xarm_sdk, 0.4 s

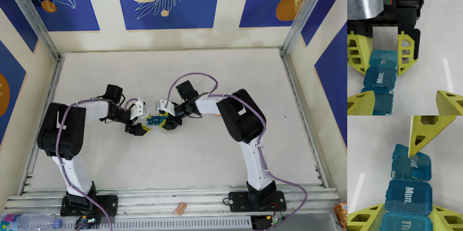R 343 46 16, -7 79 -60, 100 6 -3, 40. L 311 94 56, -1 -82 -57, -100 -3 7, 58. Camera -178 -11 956, 50 0 -86, -2 -100 -2
right.set_servo_cartesian([342.8, 46.2, 16.2, -176.9, -52.9, 91.1])
right.set_gripper_position(364)
left.set_servo_cartesian([311.3, 94.2, 56.0, 172.9, -55.1, -82.3])
left.set_gripper_position(534)

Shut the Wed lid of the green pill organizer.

right.set_servo_cartesian([349.4, 42.2, 15.3, -177.6, -51.9, 90.0])
right.set_gripper_position(270)
left.set_servo_cartesian([308.1, 91.1, 62.8, 178.4, -55.4, -86.6])
left.set_gripper_position(529)
